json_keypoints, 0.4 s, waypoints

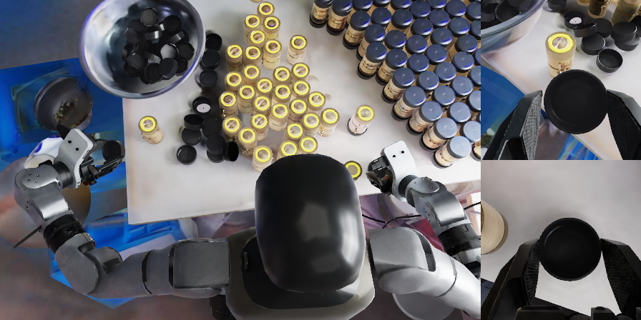R 206 -231 15, 56 24 -79, 39 -92 -1, 46. L 248 328 123, 56 -60 -57, -72 -69 2, 46. Camera -40 78 949, 29 -1 -96, -5 -100 -1
{"right": {"points": [138.5, -260.7, 109.9, 193.2, -201.1, 15.4, 218.4, -261.6, 14.6]}, "left": {"points": [181.6, 399.7, 191.3, 224.7, 304.9, 123.3, 272.1, 350.1, 121.8]}}

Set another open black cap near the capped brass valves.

{"right": {"points": [138.3, -260.9, 109.9, 190.9, -196.2, 15.5, 220.3, -266.5, 14.5]}, "left": {"points": [181.7, 399.8, 191.4, 229.2, 309.3, 123.1, 267.7, 346.1, 121.9]}}
